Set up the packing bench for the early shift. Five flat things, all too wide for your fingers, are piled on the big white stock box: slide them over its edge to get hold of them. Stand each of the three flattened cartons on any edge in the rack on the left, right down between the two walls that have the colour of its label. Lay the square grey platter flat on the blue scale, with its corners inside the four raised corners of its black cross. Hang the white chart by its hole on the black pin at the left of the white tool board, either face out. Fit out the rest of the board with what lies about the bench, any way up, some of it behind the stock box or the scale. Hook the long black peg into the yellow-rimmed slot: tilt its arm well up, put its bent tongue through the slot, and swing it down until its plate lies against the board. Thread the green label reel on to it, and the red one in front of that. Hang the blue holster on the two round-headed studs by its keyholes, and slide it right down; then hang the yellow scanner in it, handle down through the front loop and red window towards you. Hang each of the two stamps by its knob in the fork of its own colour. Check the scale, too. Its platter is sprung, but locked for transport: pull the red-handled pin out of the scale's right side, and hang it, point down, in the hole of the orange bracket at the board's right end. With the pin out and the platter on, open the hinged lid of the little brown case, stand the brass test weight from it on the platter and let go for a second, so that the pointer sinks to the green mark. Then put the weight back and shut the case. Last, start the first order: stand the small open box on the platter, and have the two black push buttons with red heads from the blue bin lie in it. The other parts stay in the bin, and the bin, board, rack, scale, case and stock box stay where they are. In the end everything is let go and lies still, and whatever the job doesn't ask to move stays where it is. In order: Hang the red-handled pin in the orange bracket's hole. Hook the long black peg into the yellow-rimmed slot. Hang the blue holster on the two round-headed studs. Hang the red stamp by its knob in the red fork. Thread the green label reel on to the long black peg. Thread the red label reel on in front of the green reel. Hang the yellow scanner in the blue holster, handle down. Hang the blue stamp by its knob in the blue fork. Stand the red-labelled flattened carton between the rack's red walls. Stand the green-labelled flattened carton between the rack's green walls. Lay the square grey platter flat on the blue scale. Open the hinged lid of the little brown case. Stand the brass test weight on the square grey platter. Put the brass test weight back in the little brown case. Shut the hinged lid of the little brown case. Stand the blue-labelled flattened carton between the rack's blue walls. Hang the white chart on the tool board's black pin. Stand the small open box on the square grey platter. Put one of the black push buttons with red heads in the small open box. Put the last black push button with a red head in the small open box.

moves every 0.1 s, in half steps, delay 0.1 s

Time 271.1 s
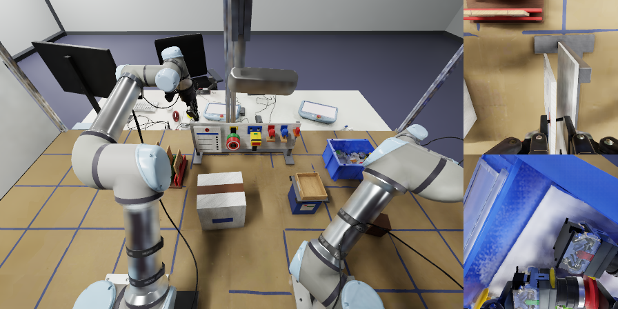C547 R695723435483596523415497448078 L458654451517599501500499600017

R484400501
R470382498498498499490
R458372494498494499490
R426378483498484499490
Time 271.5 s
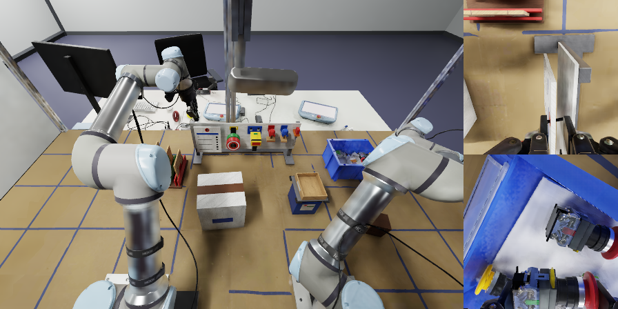C547 R693712435483596523415497448078 L458654451517599501500499600017

R397386473499474497490
R363396456499462497490
R339408441497454496490
R324416427497448496490
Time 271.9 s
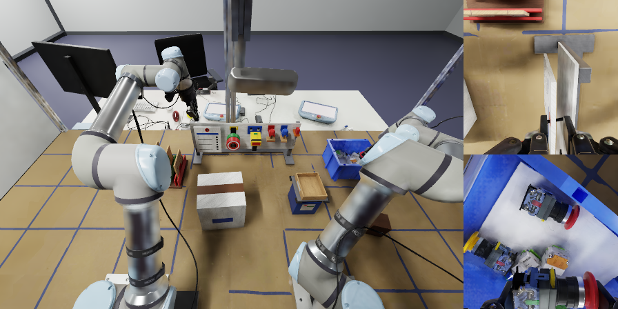C547 R682698432481596520420497440078 L458654451517599501500499600017

R314422415497446496490
R313430405498444499490
R312434398498444499490
R312442389498442499490
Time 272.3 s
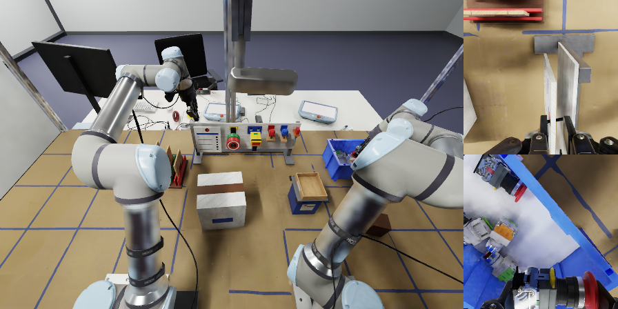C547 R660688423479597515435498424078 L458654451517599501500499600017

R314448384498442499490
R315456378498442499490
R318464372498442499490
R319474366500442500490
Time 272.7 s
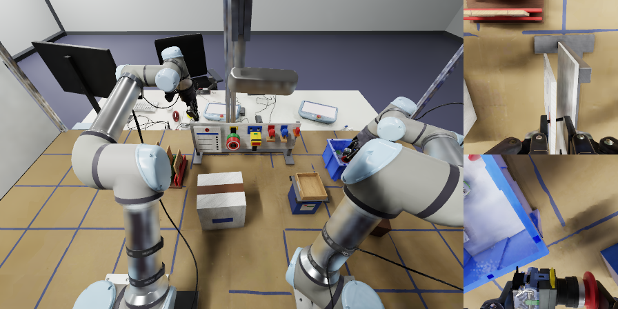C547 R637681410476597509455497411078 L458654451517599501500499600017

R322482361500442500490
R327496359503442499490
R332506359504442500490
R353518374504450500490
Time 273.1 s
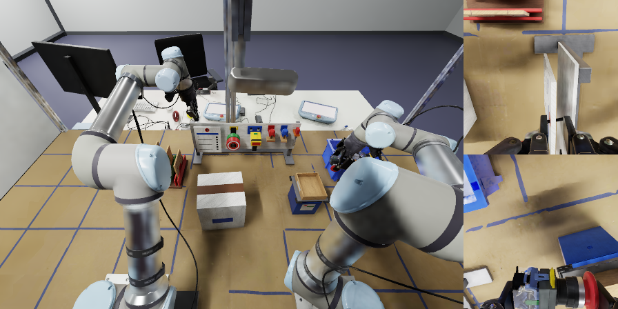C547 R616678394475597504478498402078 L458654451517599501500499600017

R373528388504456502490
R405546414502466501490
R431562436502476501490
R457566460500484500490
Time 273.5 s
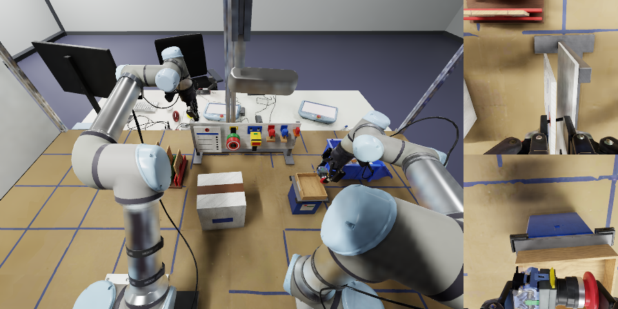C547 R600680380474597500497500400078 L458654451517599501500499600017

R476566477500490500490
R488558487
R494552495
R497538496
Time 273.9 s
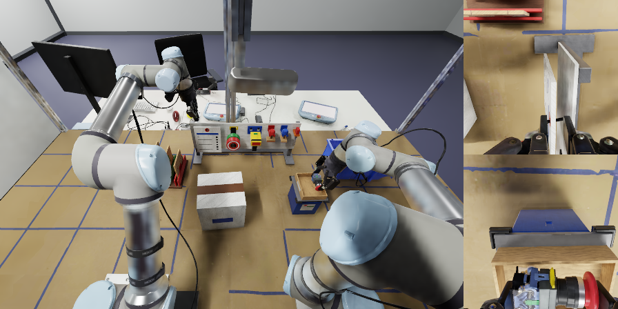C547 R596688377474597499502500400078 L458654451517599501500499600017

R499526497
R499516497
R499510497
R498506499
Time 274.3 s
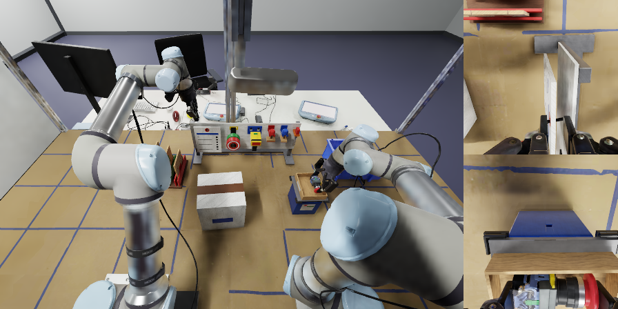C547 R596691376474597499502500400078 L458654451517599501500499600017

R500504500
hold
hold
hold
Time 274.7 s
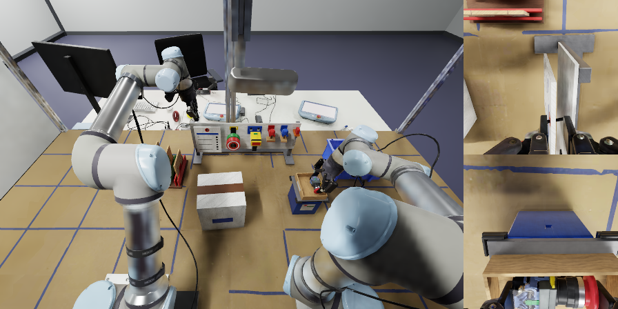C547 R595692376474597499502500400078 L458654451517599501500499600017

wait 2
R500498500500500500514
R500498500500500500509
R500498500500500500509
R500498500500500500509
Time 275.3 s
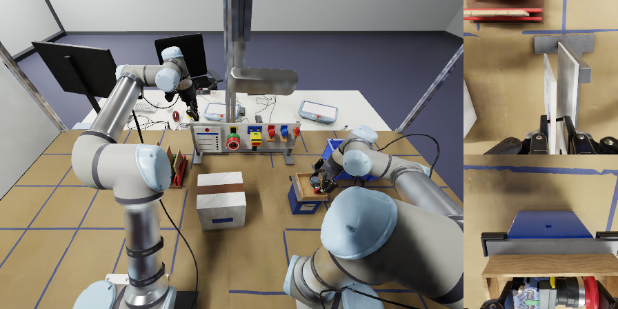C547 R595692376474597499503499400078 L458654451517599501500499600017

R500498500500500500509
hold
hold
hold
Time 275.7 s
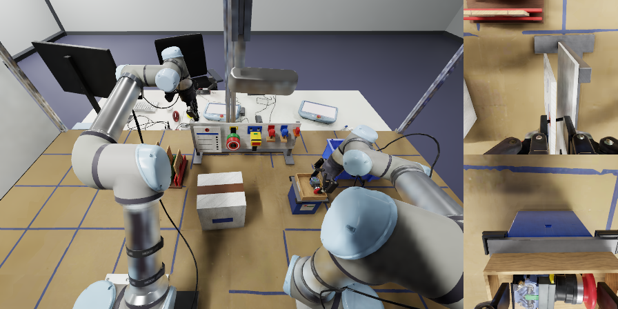C547 R595692376474597499503499400087 L458654451517599501500499600017

R506478501
R513456502
R525428504500502500500
R535410506500504500500
R559424521495516497500
R579444535490526493500
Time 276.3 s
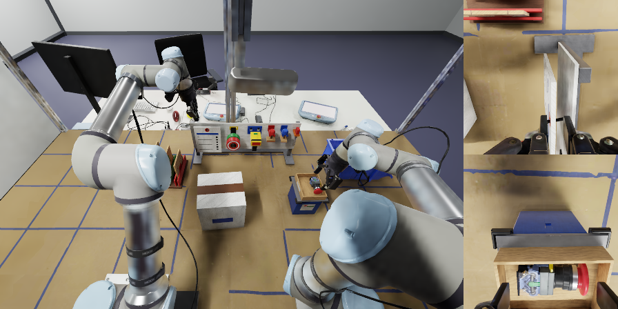C547 R598684377474597499502499400087 L458654451517599501500499600017

R613478564483542489500
R643506586476558486500
R664524605472568484500
R679534615469576482500
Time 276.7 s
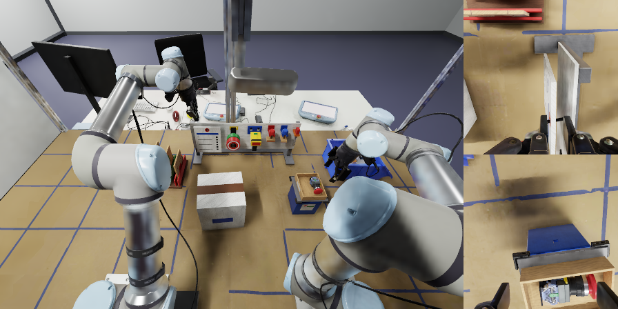C547 R610680383478597497487494401087 L458654451517599501500499600017

R685538622467580481500
R688540624468582479500
R690542625469582477500
R692546626469582477500
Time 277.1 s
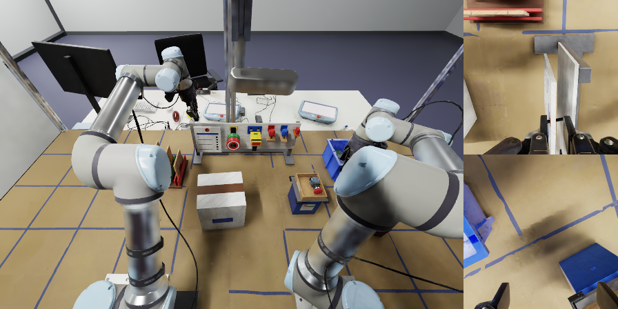C547 R632683398483598490455484412087 L458654451517599501500499600017

R691550623470582476500
R692556622471582474500
R694566614474582471500
R694574609476582468500
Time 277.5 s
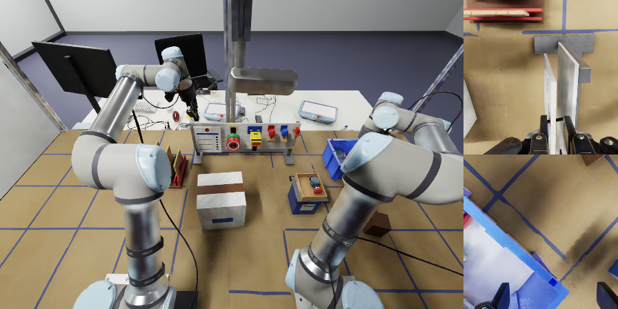C547 R655689413488598483427480435087 L458654451517599501500499600017

R690586594480578465500
R687594583482574464500
R654586562487560469500
R626576548490548475500
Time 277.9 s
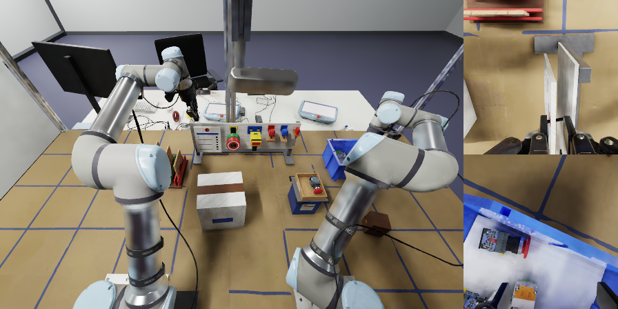C547 R678697425496597476408487464087 L458654451517599501500499600017

R584554529495532484500
R550536516496520489500
R528522507498510495500
R514514503
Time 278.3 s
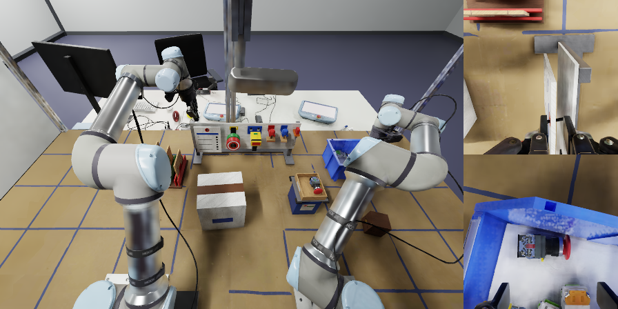C547 R689704430500597474402494479087 L458654451517599501500499600017

R507510499
R505506498
R503506499
hold
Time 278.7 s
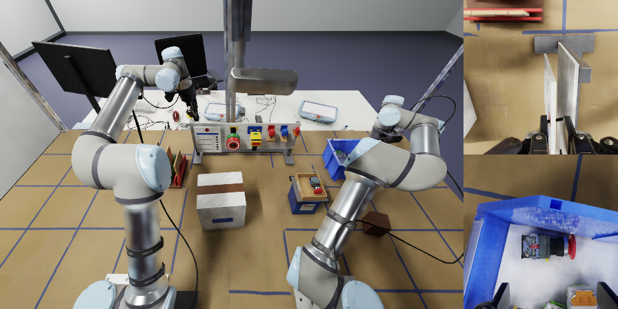C547 R690705430500596474402495481087 L458654451517599501500499600017

hold
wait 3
R501514485
R503530472
R505552455497502501500
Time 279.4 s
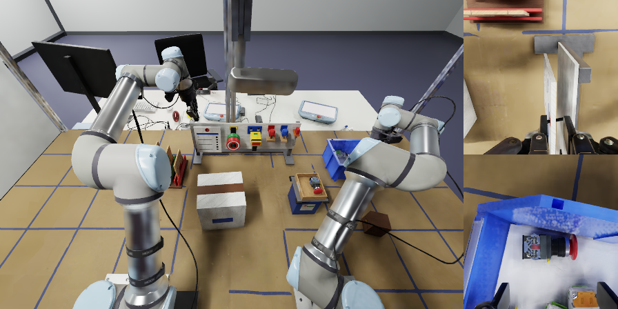C547 R691707430500596474402495481087 L458654451517599501500499600017

R508564444
R507572445
R506574452
R504568462
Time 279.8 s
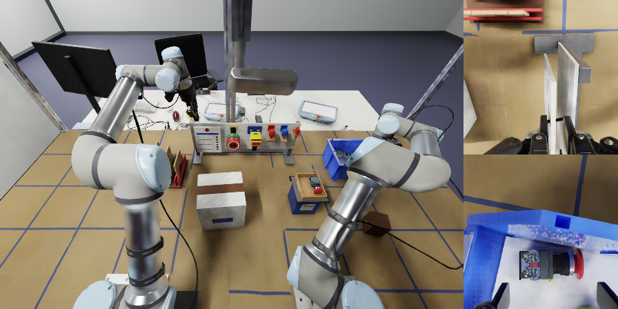C547 R692714424500596473402494482087 L458654451517599501500499600017

R501560471
R499550479
R499542484
R501528489
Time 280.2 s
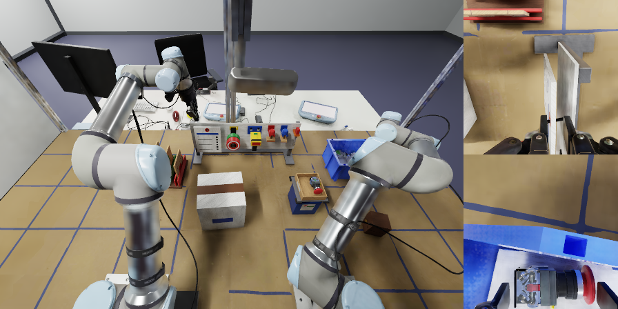C547 R692722420500596473402494482087 L458654451517599501500499600017

R501516494
R500508496500500500460
R499504497500500500460
R499502497500500500460
